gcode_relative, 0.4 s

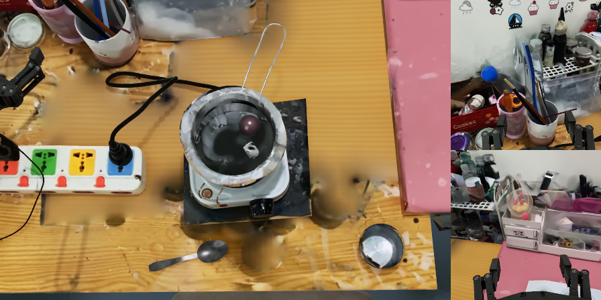R 463 -320 232, 92 27 -29, 27 -96 -2, 70. L 462 319 242, 93 -28 -25, -27 -96 4, 70. Camera 169 -7 897, 25 8 -97, 1 -100 -8

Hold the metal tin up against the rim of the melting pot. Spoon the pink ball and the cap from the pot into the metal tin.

T1 G91 G1 X-17.5 Y9.8 Z-12.6 A-0.4 B1.3 C3.7 S70.4
T2 G91 G1 X-5.6 Y-9.0 Z-3.5 A8.5 B3.1 C-6.5 S70.4
